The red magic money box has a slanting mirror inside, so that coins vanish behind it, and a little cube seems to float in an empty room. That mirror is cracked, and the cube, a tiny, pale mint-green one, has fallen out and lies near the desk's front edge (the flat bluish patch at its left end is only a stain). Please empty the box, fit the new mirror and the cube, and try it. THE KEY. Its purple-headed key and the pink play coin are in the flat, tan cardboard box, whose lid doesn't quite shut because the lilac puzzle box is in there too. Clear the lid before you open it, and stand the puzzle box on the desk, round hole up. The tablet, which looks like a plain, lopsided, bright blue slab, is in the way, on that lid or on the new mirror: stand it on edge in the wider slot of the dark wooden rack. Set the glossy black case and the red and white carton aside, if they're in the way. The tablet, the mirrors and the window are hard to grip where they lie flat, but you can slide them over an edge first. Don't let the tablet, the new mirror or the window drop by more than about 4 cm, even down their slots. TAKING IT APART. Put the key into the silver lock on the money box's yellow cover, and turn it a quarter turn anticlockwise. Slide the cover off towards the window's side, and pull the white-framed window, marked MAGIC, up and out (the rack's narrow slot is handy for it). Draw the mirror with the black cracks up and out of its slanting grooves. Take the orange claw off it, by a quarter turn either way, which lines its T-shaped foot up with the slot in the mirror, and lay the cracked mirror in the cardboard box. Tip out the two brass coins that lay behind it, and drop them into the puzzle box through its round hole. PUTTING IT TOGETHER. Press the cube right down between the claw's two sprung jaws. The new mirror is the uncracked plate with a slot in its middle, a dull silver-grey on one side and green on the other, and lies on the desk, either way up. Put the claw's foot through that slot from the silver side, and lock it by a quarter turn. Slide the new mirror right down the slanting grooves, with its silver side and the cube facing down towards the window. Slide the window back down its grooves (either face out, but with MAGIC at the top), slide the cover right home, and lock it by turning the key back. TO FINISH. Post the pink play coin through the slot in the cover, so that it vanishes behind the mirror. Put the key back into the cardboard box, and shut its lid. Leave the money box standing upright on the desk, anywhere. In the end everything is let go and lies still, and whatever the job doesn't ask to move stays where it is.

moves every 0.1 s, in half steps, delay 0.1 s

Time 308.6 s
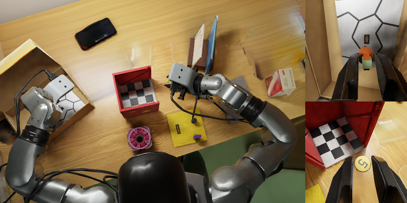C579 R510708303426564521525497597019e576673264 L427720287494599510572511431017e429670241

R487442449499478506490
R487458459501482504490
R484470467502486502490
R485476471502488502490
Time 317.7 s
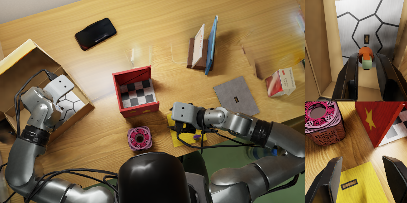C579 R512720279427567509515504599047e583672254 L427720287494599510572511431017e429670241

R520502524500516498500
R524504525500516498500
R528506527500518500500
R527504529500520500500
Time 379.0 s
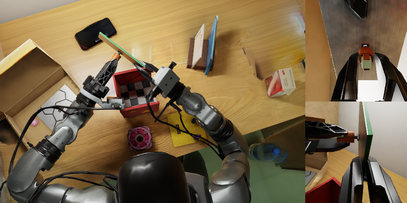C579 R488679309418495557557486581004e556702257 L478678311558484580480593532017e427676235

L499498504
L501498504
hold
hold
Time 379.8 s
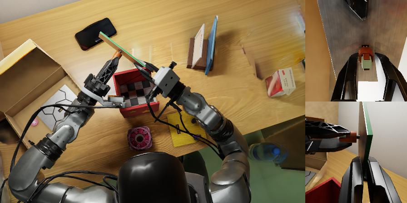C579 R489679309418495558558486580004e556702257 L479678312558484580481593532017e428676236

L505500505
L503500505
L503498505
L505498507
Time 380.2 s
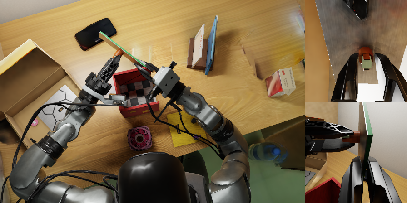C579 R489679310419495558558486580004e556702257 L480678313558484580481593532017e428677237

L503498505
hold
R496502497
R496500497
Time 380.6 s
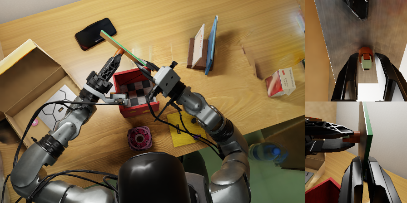C579 R489679310419495559559486579004e556702257 L480678314558485580480593532017e429677238

hold
hold
R496500497
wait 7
L500500500490504486490
L500500500482508474490
L500500498474508463490
L502498498472508461490
L502498498471508458490
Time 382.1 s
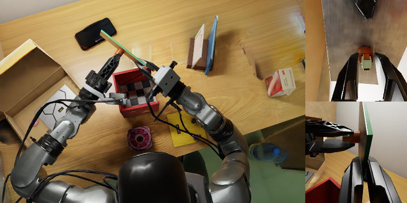C579 R489679310419496559559486579004e556702258 L480678314558485580494597523017e429677238

L502498498471508458490
L500500500471508458490
L502500500473508459490
L502500498473508459490
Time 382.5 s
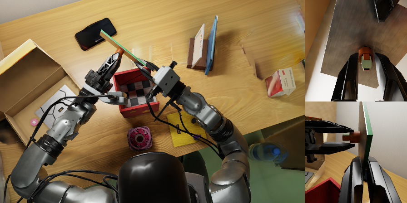C579 R489679310420495559559486579004e556702258 L480678314558484580520598505017e429678238

L502500498471508460490
L500500498471508460490
L502500498471508458490
L502500498471508458490
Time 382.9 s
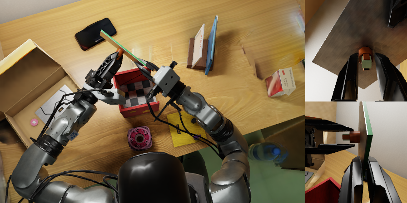C579 R489679310419495559559486579004e556702258 L480677314557484580539592490017e429678238

L502500500471508458490
L502500498471510460490
L502502498471510458490
L502502498471508458490
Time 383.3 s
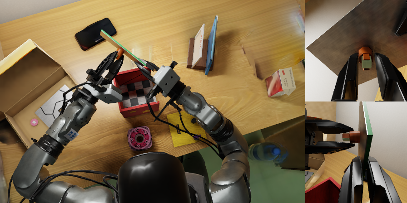C579 R489679310420496559559486579004e556702258 L480677314557484581558577474017e429679238

L502500498471508458490
L502500498471508460490
L502502498471508460490
L502502498471508460490
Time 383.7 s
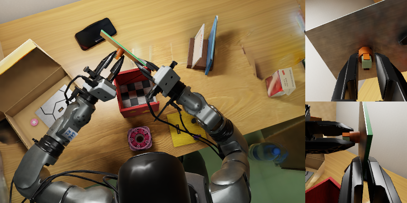C579 R489679310420496559559486579004e556702258 L480677314556485581572557461017e429680237

L502502498471508458490
L501502494481506472490
L497504491490504486490
L496504489497504495490
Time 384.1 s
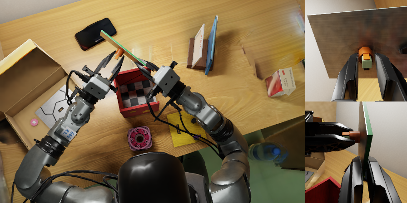C579 R489680310419496559559486580004e556702258 L479677314556485582580537452017e429681237

L497502491
R504496501 L501502494
R504498503 L501502496
R504498503 L501504496
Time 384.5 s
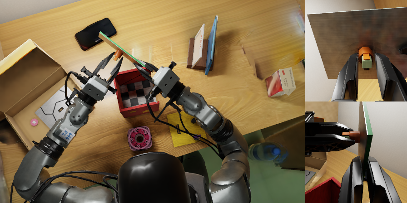C579 R488679309419496558558486580004e556702258 L479677313556484581580536452017e429681236

R504500503 L501504496
R504500503 L500504498
R504500503 L500504498
R504500503 L500504498
R503500505 L500504498
R504500503 L500504498
R504500503 L500504498
R504500503 L500504498
R504500503 L500504498
R504500503 L500504498
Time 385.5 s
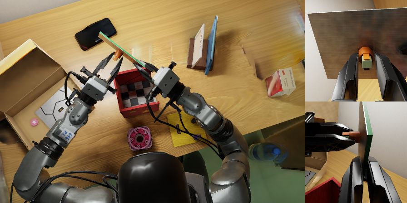C579 R488679309419495558558486580004e556702258 L479677313556484581580535451017e429681236

R503500505 L500504498
R503500505
R503500505
R503498505
R503498505
R503498505
R503498505
R503498505
R503498505
R503498505
R501498504
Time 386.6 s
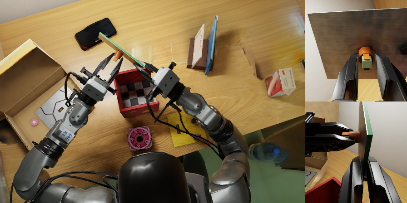C579 R488679309418496557557486581004e556702257 L479677313556484581580535451017e429681236

R502500502 L502502500500500500519
L500502500500500500519
L500500502500498500515
R502506502 L497494504
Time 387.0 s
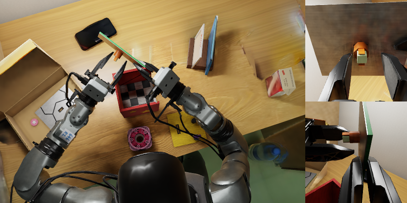C579 R488679309418494557557486581004e556702257 L480678312558485580579534450034e429681236

R502506502 L495494503
R500506502 L495492503
R500506502 L495492503
R502506502 L489494494
R500506502 L482496485
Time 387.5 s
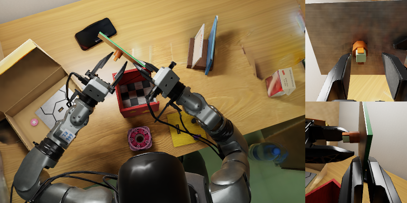C579 R488678309418494557557486581004e556702258 L479679312557486581579534450035e428681235

R500506502 L478494476
R502506502 L478490476
R502508502 L478486476505498497500
R502508502 L478488476505498497500
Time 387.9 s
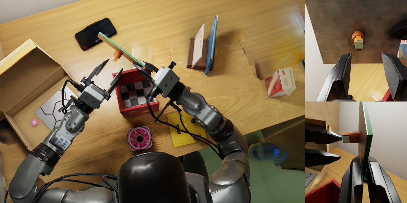C579 R488678309418494557557486581004e556702258 L476681307557488581579535449035e427679231

R502508502 L481488480505498497500
R510508502512496490497 L484498487496510499500
R520506504524492482497 L485508491487520502500
R516506503521494485497 L484506499489514502500
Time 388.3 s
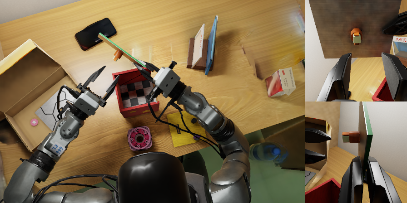C579 R490678309416495555554478581004e558701258 L474682303563492577575533443035e426676228

R516504503521494485497 L486508500489516502507
R520506502525490484497 L486516498485520503507
R518506503521494485497 L484512499489514502500
R518506503521494485497 L484512499487514504500
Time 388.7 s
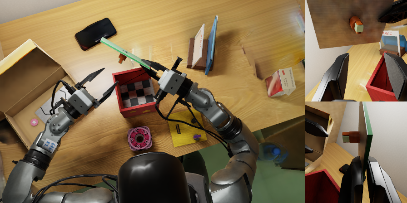C579 R493679309413494549547462580004e563699257 L473686302572500569567529431042e426675228

R520504502523492484497 L485516495485518505500
R522506504521494483497 L484514499487514504500
R522504504521492485497 L484518499486514501507
R523502506523492484497 L487518496485516503507
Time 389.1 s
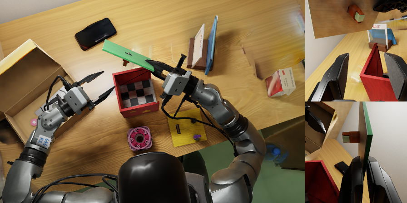C579 R495679309410496544540450577004e566697257 L472689300579507561558525422043e426675229

R523504506521494485497 L484516497487514504500
R523502506521494485497 L485518495487514504505
R524502504521494483497 L487522496486516501500
R527504507521494483497 L487522496485516503500
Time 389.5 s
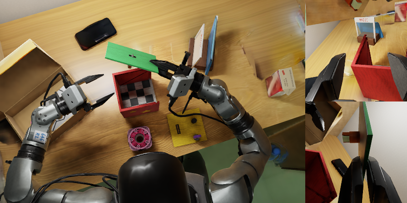C579 R498679308407499538530437571004e569695257 L471694298586515550547518414051e426676231

R526500505521494485497 L487522496485514503500
R524498504521494485497 L489524494485514503500
R524498504521494483497 L491524494486514501500
R519498505514496488497 L490516498491508503500
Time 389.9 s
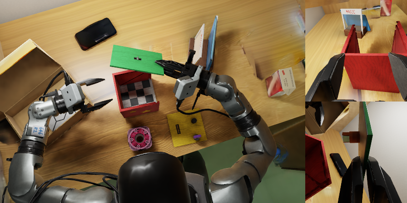C579 R501680308405505532517424563004e571692257 L470700295591522535534509406052e427678234

R519498505514498488497 L490516498491508503507
R521498506514498488497 L494520497489512504507
R523498506519496485497 L494526497487514504500
R521498508514496488497 L492522499491510505500
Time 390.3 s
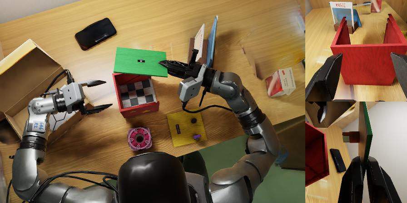C579 R504680307405509529510418557004e572690258 L470703293593525527527503404059e429680236

R525498507519494483497 L501514504495502503500
R532498504524492478497 L514506511
R536498502529490473497 L524504514
R536498502529490473497 L528502515
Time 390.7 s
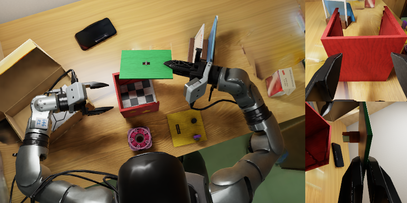C579 R508681307405519523493410544004e574687259 L472707293594527522523499403059e430681238

R538498503527490472497 L516498513
R538498503527490472497 L506496511
R538498503527490472497 L500494510
R536498502526490470497 L498492510
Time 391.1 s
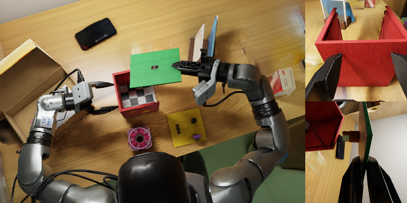C579 R513681306407530519476407528004e575683260 L475708293594528522523499403059e430682239

R536498502526490470497 L498492512
R536496500526490470497 L498492510
R536500500524490470497 L498492510
R536498500522492469497 L498494510
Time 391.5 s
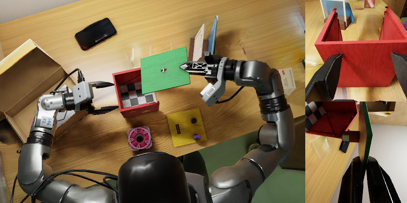C579 R518682305412545517456411509004e576678262 L475708293594528522523499403059e430682239

R526498503514496480497 L496494509
R526498503511496482497 L496494509
R526498503514496480497 L496492509
R524496502513496482497 L496492509
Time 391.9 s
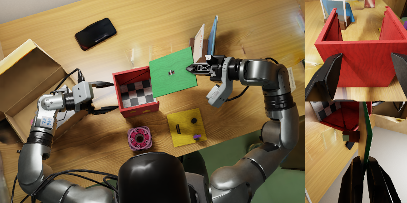C579 R522682304419556517442419496004e576674263 L475708293594528522523499403059e430682239

R522496502513496484497 L496494509
R524496504511498484497 L496492509
R524494504511498484497 L496492509
R520496504508500487497 L498492510
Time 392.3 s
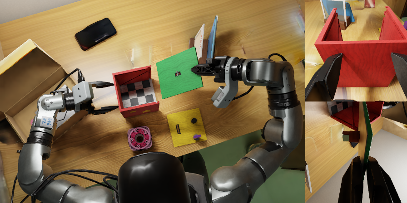C579 R526682304426564519433427486004e576671264 L475708293594528522523499403059e430682239

R509498504505502495497 L496492509
R504502503 L496494509
R497502504 L496492509
R495500503 L496492509
